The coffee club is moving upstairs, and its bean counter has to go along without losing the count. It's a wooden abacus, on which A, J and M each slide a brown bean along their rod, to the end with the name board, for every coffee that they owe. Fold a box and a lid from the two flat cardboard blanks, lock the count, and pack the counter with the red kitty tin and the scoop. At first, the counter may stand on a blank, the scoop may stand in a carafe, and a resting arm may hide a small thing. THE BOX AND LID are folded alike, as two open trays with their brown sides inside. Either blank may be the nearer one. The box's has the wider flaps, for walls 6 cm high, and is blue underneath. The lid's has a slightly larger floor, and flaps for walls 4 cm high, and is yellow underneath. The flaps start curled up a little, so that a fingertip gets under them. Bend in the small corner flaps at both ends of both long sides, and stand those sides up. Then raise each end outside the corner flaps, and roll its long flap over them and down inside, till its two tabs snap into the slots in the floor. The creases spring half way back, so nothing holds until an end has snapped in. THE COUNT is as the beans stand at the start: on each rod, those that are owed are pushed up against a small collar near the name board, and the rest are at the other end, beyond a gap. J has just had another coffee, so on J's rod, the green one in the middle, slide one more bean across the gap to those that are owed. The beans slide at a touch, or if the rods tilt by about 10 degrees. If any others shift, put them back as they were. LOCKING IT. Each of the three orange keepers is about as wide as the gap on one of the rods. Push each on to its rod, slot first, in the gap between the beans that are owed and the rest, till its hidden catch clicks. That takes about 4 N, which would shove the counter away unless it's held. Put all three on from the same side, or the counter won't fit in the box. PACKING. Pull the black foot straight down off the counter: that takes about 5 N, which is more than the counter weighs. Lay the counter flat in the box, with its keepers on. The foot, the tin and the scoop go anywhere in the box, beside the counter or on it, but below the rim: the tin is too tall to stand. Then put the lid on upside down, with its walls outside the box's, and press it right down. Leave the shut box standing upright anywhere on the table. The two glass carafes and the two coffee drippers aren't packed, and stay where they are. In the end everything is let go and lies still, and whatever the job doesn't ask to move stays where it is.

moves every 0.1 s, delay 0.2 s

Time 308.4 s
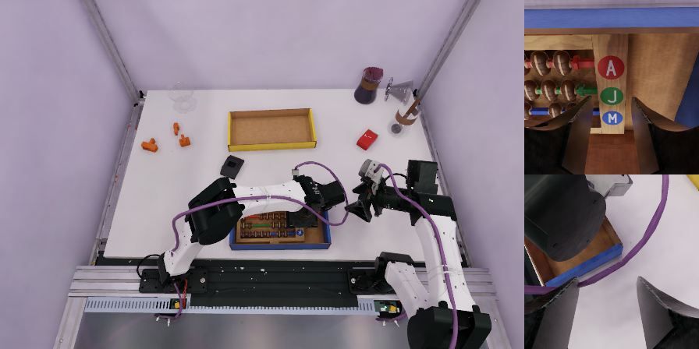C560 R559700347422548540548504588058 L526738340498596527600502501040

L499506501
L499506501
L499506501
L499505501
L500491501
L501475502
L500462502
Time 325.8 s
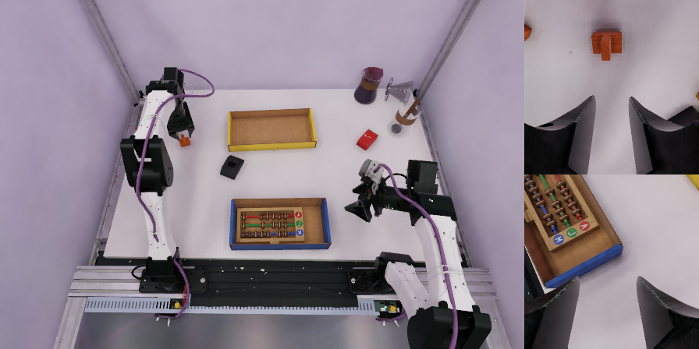C560 R559700347422548540548504588058 L431719413488595529595503530034

L527494477503501499495
L531496469
L527489478504501500500
L530486480506501500495
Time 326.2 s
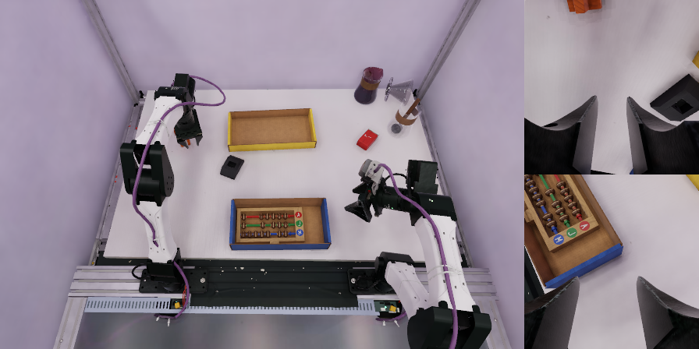C560 R559700347422548540548504588058 L439720403489596525596504526029

L528488479506501500495
L531493470504500501500
L524493476504500501500
L525492477504500501495
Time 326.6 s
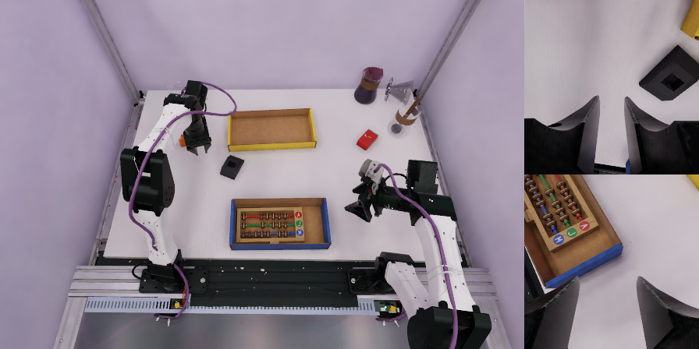C560 R559700347422548540548504588058 L448718395491596527597503522025

L524492477505499501495
L527494470504499501500
L523494476504499501500
L525493476504500500495
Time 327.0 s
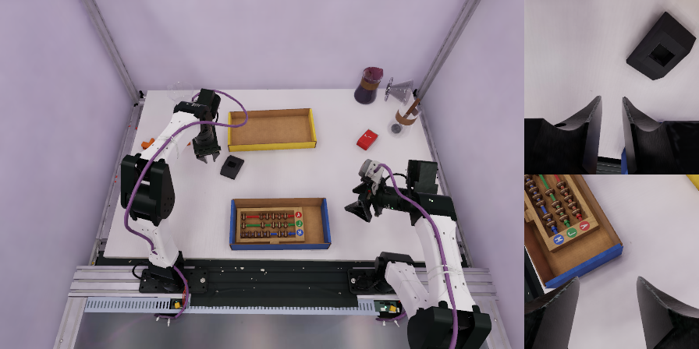C560 R559700347422548540548504588058 L456718387492596527598503519020

L523494475504499501495
L526497468503499501500
L521496474503499501500
L522495474503499501495
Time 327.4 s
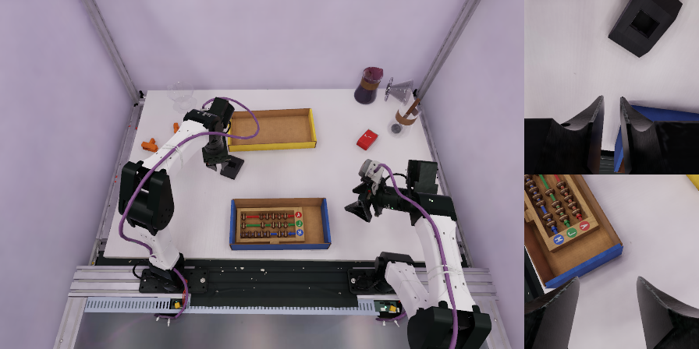C560 R559700347422548540548504588058 L464717379493596528599502515016

L521496473502499501495
L524498466
L520498470
L519497469501499502500
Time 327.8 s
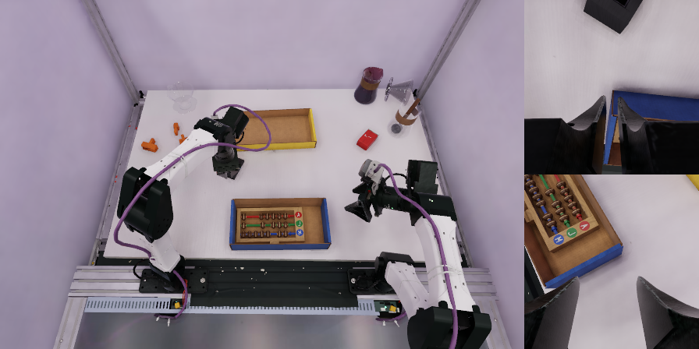C560 R559700347422548540548504588058 L473717372495596529599501512011

L517498469501498502500
L521499464501499503500
L516499469
L516498469501499502495
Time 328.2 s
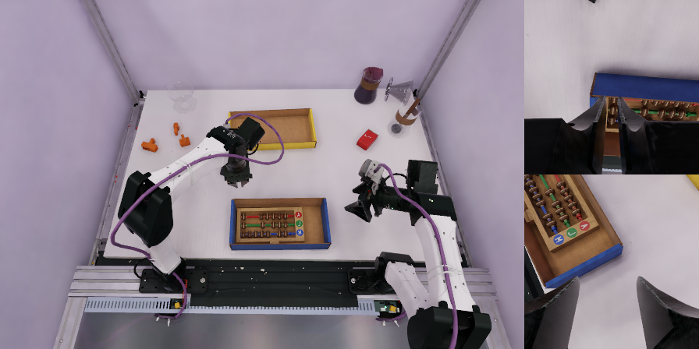C560 R559700347422548540548504588058 L482716364497596529600501509011

L515498470501498502495
L517498467501498503500
L515498470502499503500
L511501476502499502496
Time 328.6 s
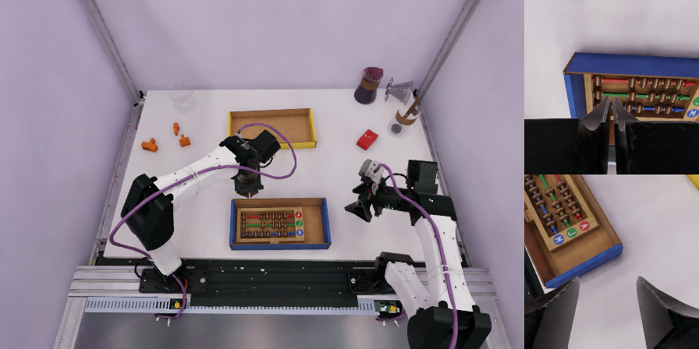C560 R559700347422548540548504588058 L490717355498596528600501505003

L507504483502498502500
L505506485502499502500
L505508486502499503500
L504509487502500503500
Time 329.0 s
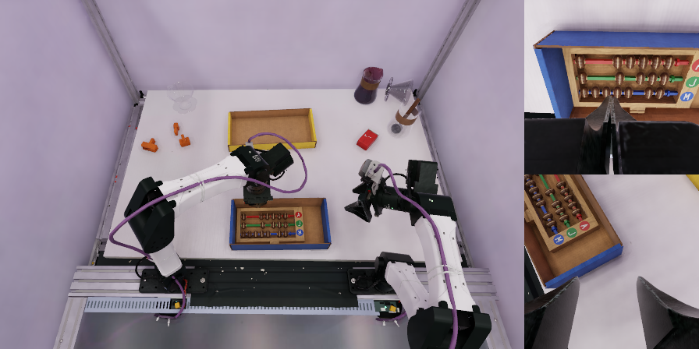C560 R559700347422548540548504588058 L494717349498596528600501503000

L503508491502499503500
L502510493502499503500
L502510493502499503500
L502511493502499503500
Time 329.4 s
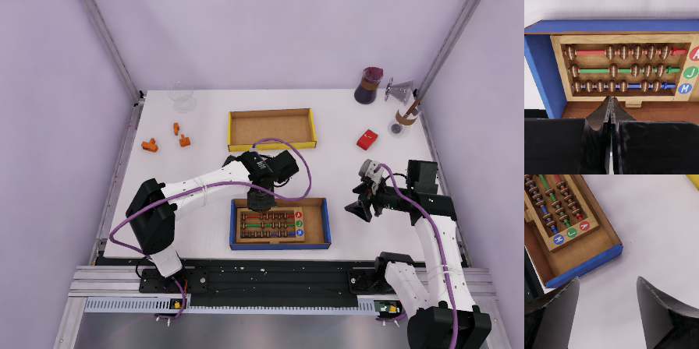C560 R559700347422548540548504588058 L497717345499596528600500501000

L502512493501499503500
L500511496502499503500
L498509497502499503500
L497508498502499503500
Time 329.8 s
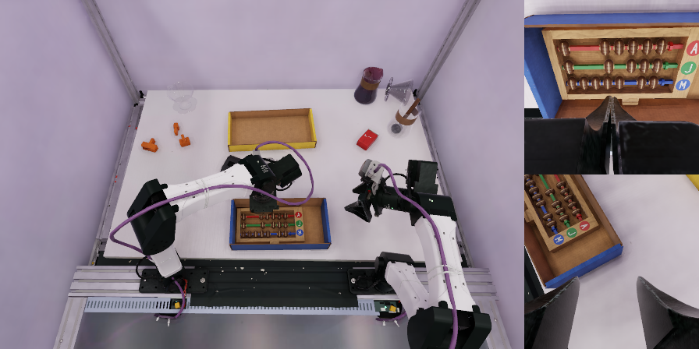C560 R559700347422548540548504588058 L499718343500596528600500501000

L497507499502498503500
L497507499502498503500
L497507499502498503500
L496507499502499504500
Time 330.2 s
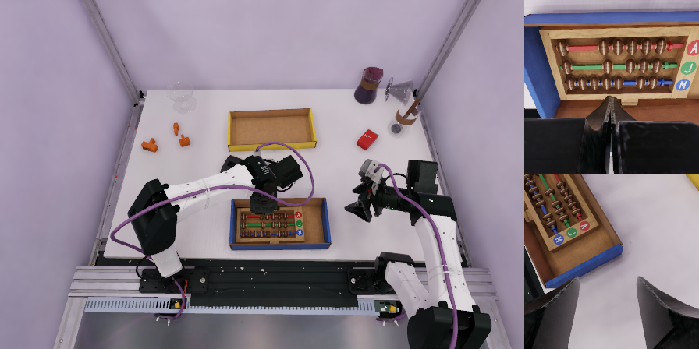C560 R559700347422548540548504588058 L499718343500596528600500501000

L496507499502499504500
L496506499501499503500
L496505499501499503500
L496505499501499503500
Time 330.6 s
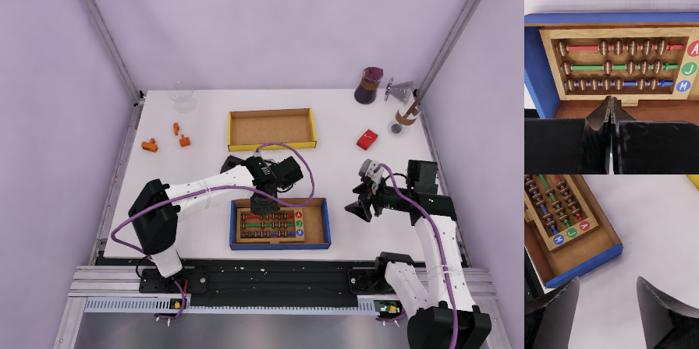C560 R559700347422548540548504588058 L499719343499596528600501501000

L496505499501499503500
L496505499
L496505499
L497505499
L498503500
hold
